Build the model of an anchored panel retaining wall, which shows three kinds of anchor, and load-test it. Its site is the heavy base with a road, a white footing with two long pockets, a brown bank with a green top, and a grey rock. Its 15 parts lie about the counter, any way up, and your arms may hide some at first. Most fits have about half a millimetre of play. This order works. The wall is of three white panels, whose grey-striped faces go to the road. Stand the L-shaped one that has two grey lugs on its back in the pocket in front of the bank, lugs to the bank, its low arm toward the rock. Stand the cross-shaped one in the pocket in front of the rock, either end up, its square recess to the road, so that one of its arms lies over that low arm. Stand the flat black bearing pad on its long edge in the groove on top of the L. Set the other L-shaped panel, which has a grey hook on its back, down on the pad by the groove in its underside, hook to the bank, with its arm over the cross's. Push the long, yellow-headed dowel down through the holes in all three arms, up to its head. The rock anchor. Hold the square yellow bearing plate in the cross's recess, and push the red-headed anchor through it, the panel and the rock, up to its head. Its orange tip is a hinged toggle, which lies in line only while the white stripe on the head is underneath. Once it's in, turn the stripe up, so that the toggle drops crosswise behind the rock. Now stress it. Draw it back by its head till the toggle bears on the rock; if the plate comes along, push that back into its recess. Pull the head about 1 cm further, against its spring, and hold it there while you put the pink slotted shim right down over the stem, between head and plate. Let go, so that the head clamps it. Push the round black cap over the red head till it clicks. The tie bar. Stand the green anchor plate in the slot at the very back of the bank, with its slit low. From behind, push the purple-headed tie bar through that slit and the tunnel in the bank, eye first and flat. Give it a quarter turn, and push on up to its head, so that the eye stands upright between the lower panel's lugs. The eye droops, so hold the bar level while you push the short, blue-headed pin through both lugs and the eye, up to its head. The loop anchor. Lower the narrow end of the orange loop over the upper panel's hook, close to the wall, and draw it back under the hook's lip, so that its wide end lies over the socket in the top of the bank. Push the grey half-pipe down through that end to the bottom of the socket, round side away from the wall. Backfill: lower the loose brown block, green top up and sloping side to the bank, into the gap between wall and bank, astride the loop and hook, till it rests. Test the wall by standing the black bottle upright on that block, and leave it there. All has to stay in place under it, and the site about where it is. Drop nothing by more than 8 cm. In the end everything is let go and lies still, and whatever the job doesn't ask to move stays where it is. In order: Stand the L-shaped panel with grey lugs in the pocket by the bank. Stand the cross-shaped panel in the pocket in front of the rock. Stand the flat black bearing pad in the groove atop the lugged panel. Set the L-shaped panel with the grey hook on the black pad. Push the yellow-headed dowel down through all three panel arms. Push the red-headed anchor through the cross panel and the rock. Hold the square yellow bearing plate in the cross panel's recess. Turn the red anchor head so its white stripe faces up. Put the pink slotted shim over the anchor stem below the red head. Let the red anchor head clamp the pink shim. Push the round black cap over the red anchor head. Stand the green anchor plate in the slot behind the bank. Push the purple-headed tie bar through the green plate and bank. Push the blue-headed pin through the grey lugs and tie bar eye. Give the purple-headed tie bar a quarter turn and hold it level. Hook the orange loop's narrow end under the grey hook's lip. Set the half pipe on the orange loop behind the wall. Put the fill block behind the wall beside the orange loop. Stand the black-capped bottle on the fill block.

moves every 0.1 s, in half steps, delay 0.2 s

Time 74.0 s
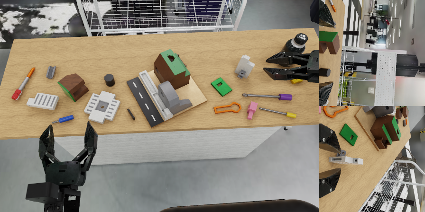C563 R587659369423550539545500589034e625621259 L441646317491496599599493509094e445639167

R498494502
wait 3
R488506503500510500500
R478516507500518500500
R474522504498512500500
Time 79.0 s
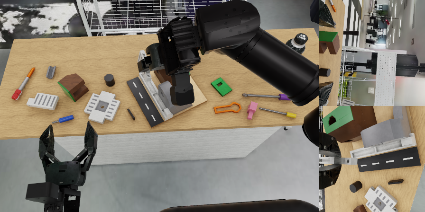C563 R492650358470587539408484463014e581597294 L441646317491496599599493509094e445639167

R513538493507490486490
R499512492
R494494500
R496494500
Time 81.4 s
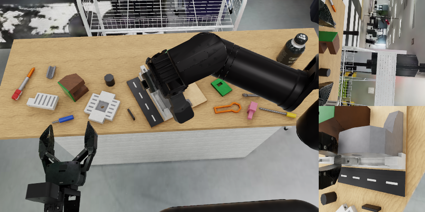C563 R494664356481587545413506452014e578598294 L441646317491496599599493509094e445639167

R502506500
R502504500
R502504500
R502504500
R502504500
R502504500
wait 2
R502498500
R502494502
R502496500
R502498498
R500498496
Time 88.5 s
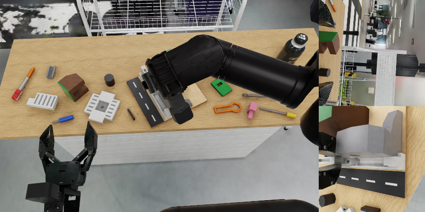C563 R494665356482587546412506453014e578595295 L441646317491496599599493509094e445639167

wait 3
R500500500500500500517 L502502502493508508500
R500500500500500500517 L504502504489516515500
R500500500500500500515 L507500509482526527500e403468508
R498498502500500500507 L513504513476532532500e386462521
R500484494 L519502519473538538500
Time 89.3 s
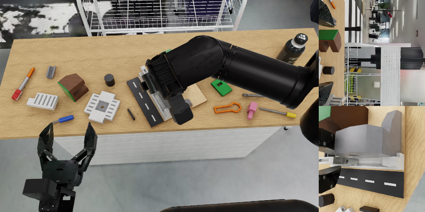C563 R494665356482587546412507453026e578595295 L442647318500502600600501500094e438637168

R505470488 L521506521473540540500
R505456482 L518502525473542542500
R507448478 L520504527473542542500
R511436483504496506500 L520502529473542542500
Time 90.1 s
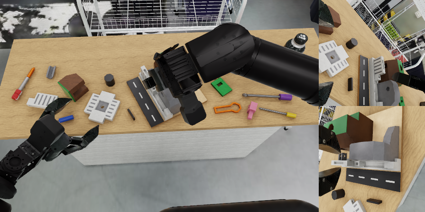C563 R499649350477585547413504451030e589592294 L452653326539554575567539437094e394616200

R522468497507494513500 L499510520484522527500
R524472498507494513500 L509514521478528531500e523536584
R524472500509492517500 L520516525474538536500
R532472506509494517500 L526516532471542540500
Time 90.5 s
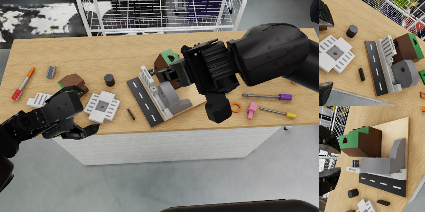C563 R507640350465578552415497447030e604591289 L454657330538575554540539417094e388602225

R512486499505494510500 L522522530469540542500
R504494500 L518528527469540542500
R496498498 L514532527471540540500
L510536525471538538500
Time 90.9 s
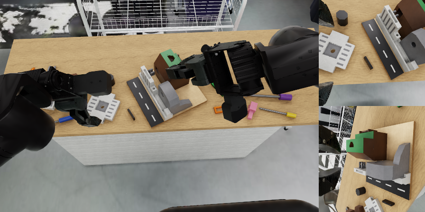C563 R511636351457572554418493444030e612592285 L459661334525593525502525403094e398607249

L503538518478530533500
L497538512482524527500
L496524504489512513500
L498506504
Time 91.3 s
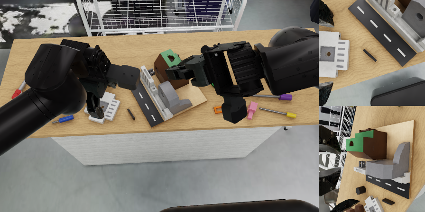C563 R511636350456572554418493443030e613592285 L462669338504600503472504404094e410605266

L496498504e498488504
Le498488504
hold
hold
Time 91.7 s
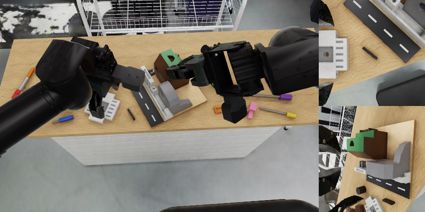C563 R511635351456572554418493443030e613592285 L461671338501600500469500405094e412604269

hold
hold
hold
hold
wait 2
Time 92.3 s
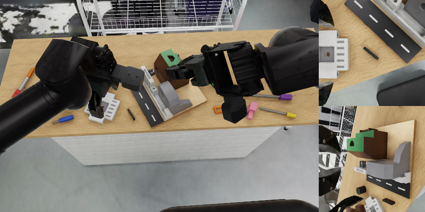C563 R511635351456572554418493443030e613592285 L461671339500600500469500405094e412604269

L500520500
L500534500
L500532494
L502526496
L502524498e502496504
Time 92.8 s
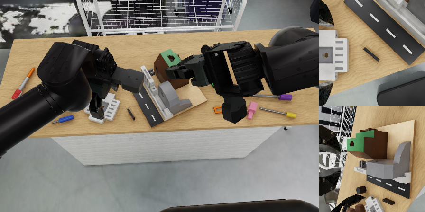C563 R511635351456572554418493443030e613592285 L461674339500600500470500405094e412604269

L502524496e502494504
L498516500
L498510502
L502512500
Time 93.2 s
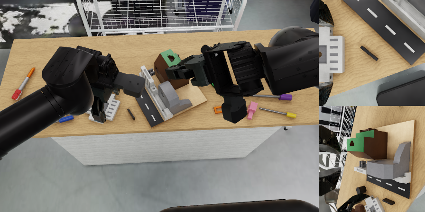C563 R511635351456572554418493443030e613592285 L461679339500600500469500405094e413605269

L504516496
L502518496
L500516498
L502510498500500502460
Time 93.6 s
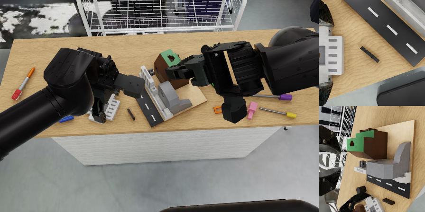C563 R511635351456572554418493443030e613592285 L461681339500600500470500405094e413605269

L502506496500500500460
L504502496500500500460
L500502496498500500460
L500502496498500500460
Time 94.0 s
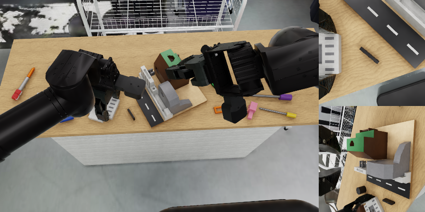C563 R511635351456572554418493443030e613592285 L461682339500600501470501405071e413606269

L500502496498500500460
L500502496498500500460
L500502496
hold
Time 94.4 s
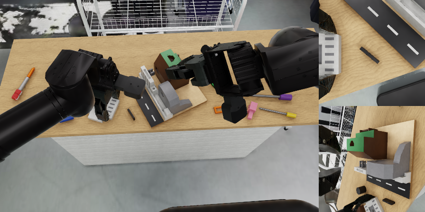C563 R511635351456572554418493443030e613592285 L461682339500600501470501405071e413605269

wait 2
L500476498
L502450498500500498490
L515424509508492476490
L529414514511482455490
L537418512510478447490
L547424509510478443490
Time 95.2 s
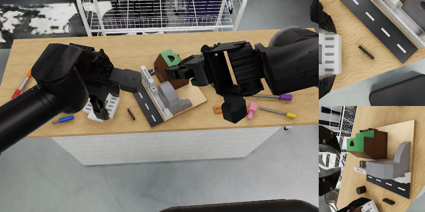C563 R511635351456572554418493443030e613592285 L463672337512599500474503403071e410604266

L551430509510478443490
L549434509510478443490
L556440508510478443490
L554444508508476442490
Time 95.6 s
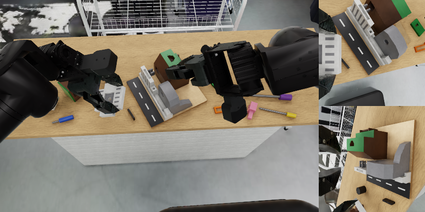C563 R511635351456572554418493443030e613592285 L474658338552585509494514401071e402606256

L556448508508478442490
L553452510508478442490
L553458510508476442490
L553464510508476444490
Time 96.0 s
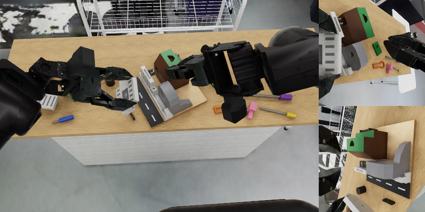C563 R511635351456572554418493443030e613592285 L486647339580555523518515403071e399613246

L555474510508478444490
L555482512508480444490e551588463
L541504515505482454490e562586472
L529516518503484462490
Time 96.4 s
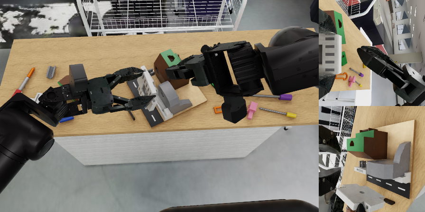C563 R511635351456572554418493443030e613592285 L498641341590517539538508408070e403625238

L511508517501490480490
L499500508502496494490
L495488508
L498490506
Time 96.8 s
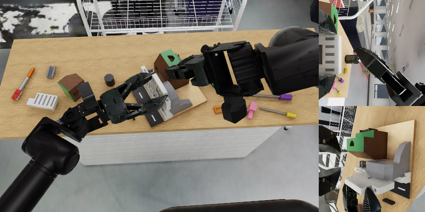C563 R511635351456572554418493443030e613592285 L504644342589497546546499411070e412637234

L500490504
L498490504
L500490504
L500494504
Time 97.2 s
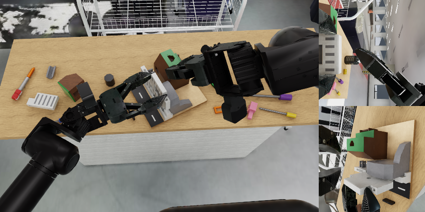C563 R511635351456572554418493443030e613592285 L503644343588497547547500412070e412637234

L500496502
hold
hold
hold
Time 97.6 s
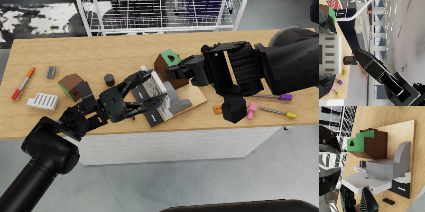C563 R511635351456572554418493443030e613592285 L503643343588496547547500412070e412637234

hold
L496502502498498502490
L498508502
L504512500
L506514500
L506514498
L502510498
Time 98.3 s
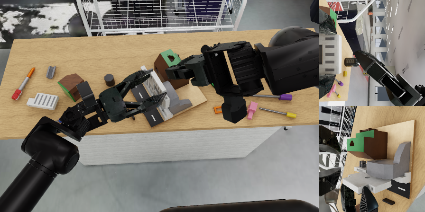C563 R511635351456572554418493443030e613592285 L503644344588497548548501412070e412637234

L502510498
L502510498
L504514496
L504518496
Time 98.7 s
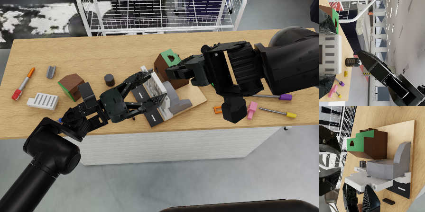C563 R511635351456572554418493443030e613592285 L503646344588497548548501412070e413638234

L504520496
L502524496
L502530496
L502532496
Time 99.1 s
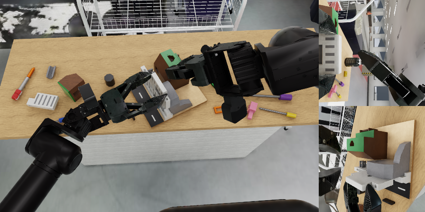C563 R511635351456572554418493443030e613592285 L504646344588496548548501412070e414639235

L500534496
L500500500500500500490
hold
hold
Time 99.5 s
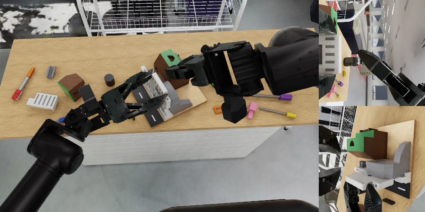C563 R511635351456572554418493443030e613592285 L504646344588494547547502412070e415639235

L500504500
L500504500
L500500500
L500498500
L498498496498502498490
L499498492
L498500494
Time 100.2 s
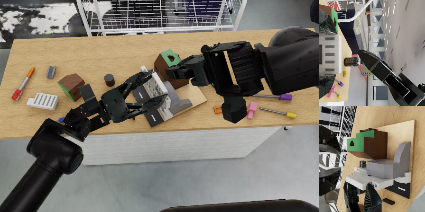C563 R511635351456572554418493443030e613592285 L504646344588495547547502412070e415639235

hold
hold
hold
L500500500
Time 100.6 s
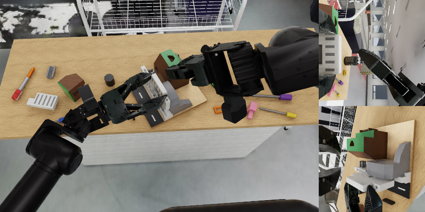C563 R511635351456572554418493443030e613592285 L504646344588495547547501412070e414639234

L500504500
L500508500
L502510500
L502510500
L502512500
L500516500
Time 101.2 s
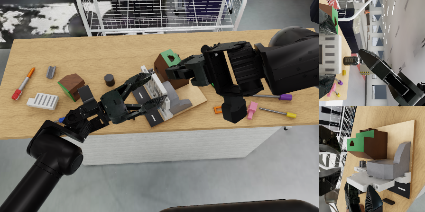C563 R511635351456572554418493443030e613592285 L504646344588494547547501412070e415639234

L500520500
L500518500
L500518500
L502518500
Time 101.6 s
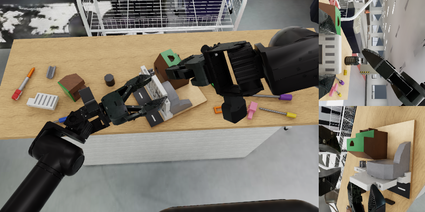C563 R511635351456572554418493443030e613592285 L504649344588494547547501412070e416640234

L502518500
L500514500
L500514500
L500516500
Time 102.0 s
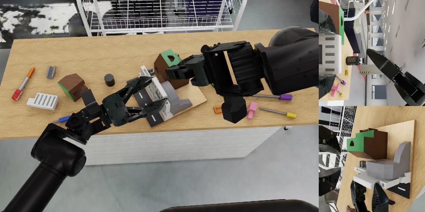C563 R511635351456572554418493443030e613592285 L504651344588494547547501412070e417641234

L500516500
L500514500
L500510500
L500510500
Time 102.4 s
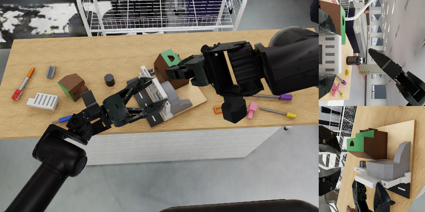C563 R511635351456572554418493443030e613592285 L504652344588494547547501412070e418641235

L500510500
L500510500
L500510500
L500510500
L500510500
L500510500498500500518
L498510500498500500518
L498508500498500502516
L502502498500500500508
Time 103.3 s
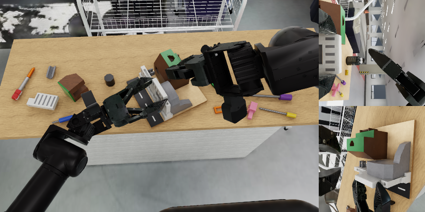C563 R511635351456572554418493443030e613592285 L504653344588493547547501412075e418642235

hold
hold
hold
hold
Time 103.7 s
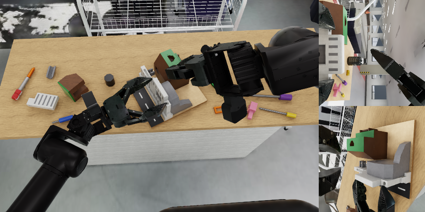C563 R511635351456572554418493443030e613592285 L504653344588494547547501412087e418642234

L479500489
L455502477
L428506465498498504500
L417508456495498508500
L403516451493496514485
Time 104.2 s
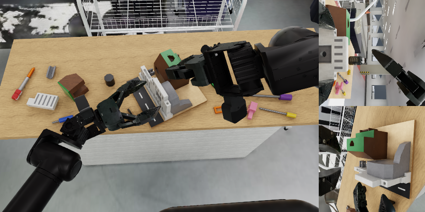C563 R511635351456572554418493443030e613592285 L498654340588494547547500412087e414639231

L397522449489496519485
L401536453486494525475
L408548460484492529482
L455556483484492525489
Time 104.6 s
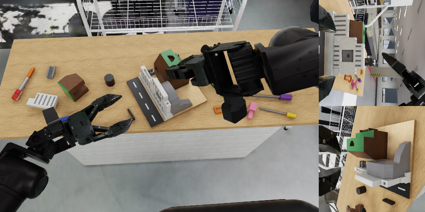C563 R511635351456572554418493443030e613592285 L477659331586508550550500413074e401629221

L500554506489494519500
L516526507495500508500e512518503
L506502504e508514499
L498494504
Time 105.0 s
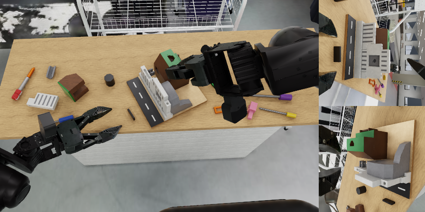C563 R511635351456572554418493443030e613592285 L469670328581527552554499416061e395621218

hold
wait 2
L515512511
L529522518
L525516516
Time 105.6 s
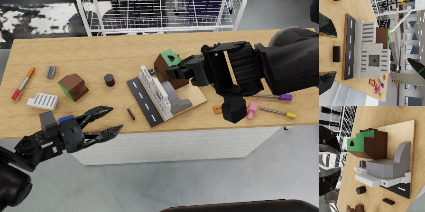C563 R511635351456572554418493443030e613592285 L470670329581527552554500416061e396623218

L517512515
L517512515
L517512511
L513510511
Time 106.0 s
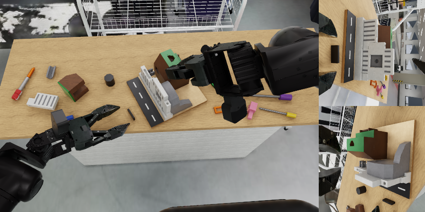C563 R511635351456572554418493443030e613592285 L475674331581527552554500416061e400627220

L507508509
L508506507
L509506509
L511506509
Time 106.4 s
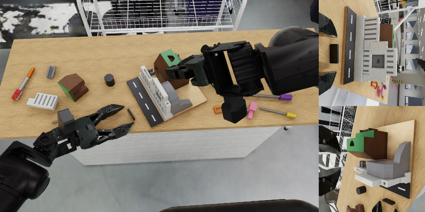C563 R511635351456572554418493443030e613592285 L477676333581527552554500416061e402630222

L509508509
L506506506
L504502504500498500460
L502498502500498500460
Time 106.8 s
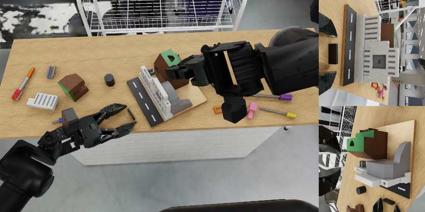C563 R511635351456572554418493443030e613592285 L479677334581527552554500416061e403632223

L502498500500500500460
L500500500500500500464
L500500500500500500464
L500500500500500500464
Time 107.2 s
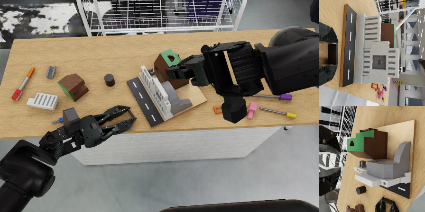C563 R511635351456572554418493443030e613592285 L479677335581527552554500416037e404632223

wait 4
L500476500
L500450500
L507422520502504500490
L514410537
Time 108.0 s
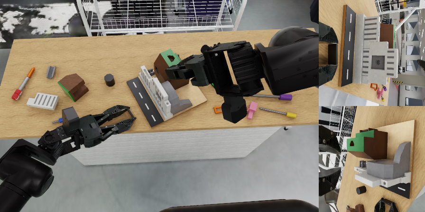C563 R511635351456572554418493443030e613592285 L479675335581527552555499416037e403631224

L521406570504506498490
L530416590504508498490
L537444605502506498490
L541466609502506498490
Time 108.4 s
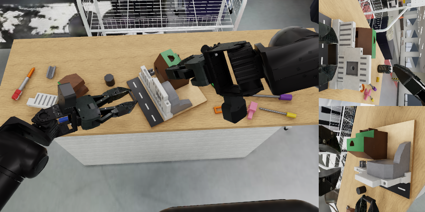C563 R511635351456572554418493443030e613592285 L483659344583526549551499414037e403628231

L539508577500506498490
L531534550
L517532521
L506508506
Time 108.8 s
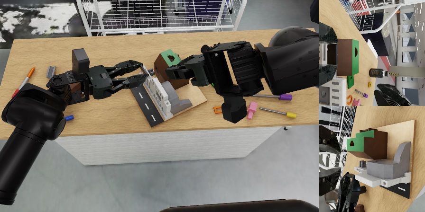C563 R511635351456572554418493443030e613592285 L491655362586524546547500412037e413631248

L498496504
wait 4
L500504500500502500490
L500510500
L500512500
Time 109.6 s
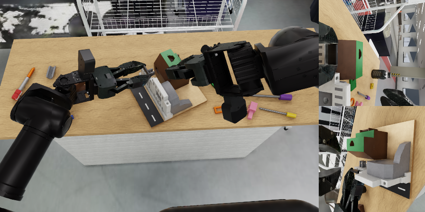C563 R511635351456572554418493443030e613592285 L492658363586525545547499412037e416632251

L502512498
L502510498
L502512498
L502512496
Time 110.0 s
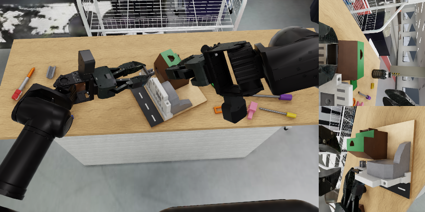C563 R511635351456572554418493443030e613592285 L492659364586525545547499412037e417632251

L502514496
L500512496
L500512498
L500508498
